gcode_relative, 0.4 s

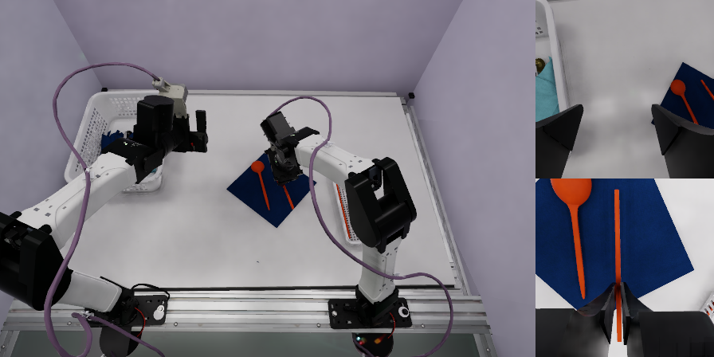R 360 -97 57, 37 10 -92, 28 -96 1, 5. L 408 154 205, 84 -18 -51, -16 -98 7, 86. Camera -135 -37 869, 52 -2 -85, -1 -100 1

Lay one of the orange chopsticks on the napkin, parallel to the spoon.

T1 G91 G1 X1.2 Y3.2 Z-18.6 A-0.1 B-0.3 C0.0 S0.0
